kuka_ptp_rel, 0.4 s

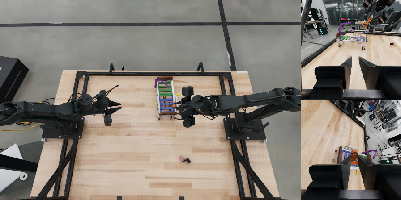R joints 2 70 45 -16 22 -30, 63 -109 192, 38 70 -60, 80 8 60, 15. L joints 17 47 5 21 0 0, 85 185 128, 28 -90 -35, -96 -29 -1, 17. Camera -318 14 1017, 44 1 -90, 1 -100 0

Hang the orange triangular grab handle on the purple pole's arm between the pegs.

R: PTP_REL {A1 -9.77, A2 5.04, A3 -3.74, A4 14.97, A5 1.03, A6 29.97}
R: GRIP(0.0)
L: GRIP(16.3)
